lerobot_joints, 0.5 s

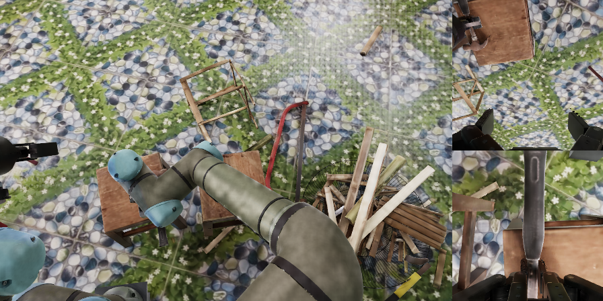R joints 127 -78 114 -126 -91 30, 320 135 267, -1 -1 -100, -13 99 -1, 14. L joints 73 -126 112 -103 -83 -15, 370 331 600, 46 -1 -89, 0 100 -1, 88. Camera 62 -62 1187, 40 -5 -91, -12 -99 0
{"right_j1.pos": 126.9, "right_j2.pos": -78.0, "right_j3.pos": 114.4, "right_j4.pos": -126.1, "right_j5.pos": -90.7, "right_j6.pos": 29.9, "right_grip.pos": 16, "left_j1.pos": 73.0, "left_j2.pos": -126.4, "left_j3.pos": 112.3, "left_j4.pos": -102.9, "left_j5.pos": -83.3, "left_j6.pos": -14.9, "left_grip.pos": 100}

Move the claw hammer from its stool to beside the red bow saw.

{"right_j1.pos": 126.8, "right_j2.pos": -80.3, "right_j3.pos": 112.5, "right_j4.pos": -122.3, "right_j5.pos": -90.6, "right_j6.pos": 29.9, "right_grip.pos": 8, "left_j1.pos": 73.0, "left_j2.pos": -126.4, "left_j3.pos": 112.3, "left_j4.pos": -102.9, "left_j5.pos": -83.3, "left_j6.pos": -14.9, "left_grip.pos": 100}
